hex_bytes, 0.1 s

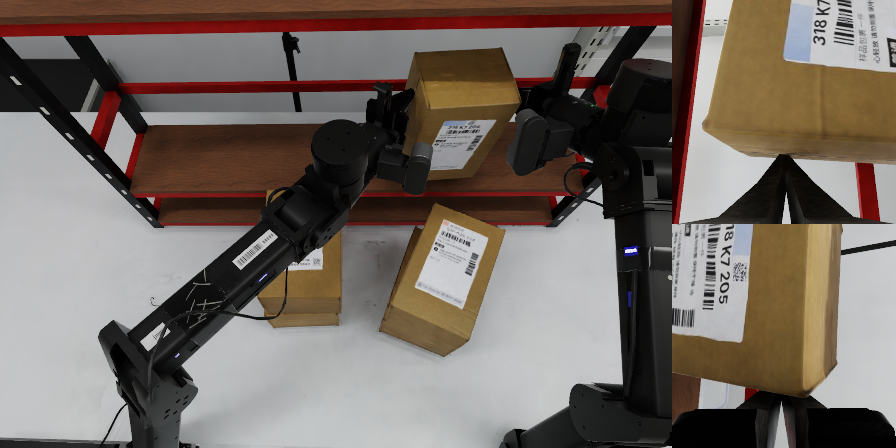R 240 441 428, -44 35 83, -3 -93 38, 0. L 89 434 418, 56 -1 83, 1 100 1, 0. Camera 795, -3 89 45, 100 3 0

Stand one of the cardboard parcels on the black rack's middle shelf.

7BC7FD7FC8157FA812FFF839820868803844803FFF
